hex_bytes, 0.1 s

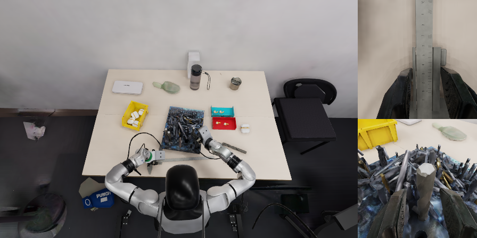R 79 942 401, -62 34 70, 75 2 66, 34. L -136 1063 263, 37 93 2, 5 0 -100, 29. Camera 1076, -1 89 45, 100 1 0

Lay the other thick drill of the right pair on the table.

7FB804811800800800A25800800800800800800FFF
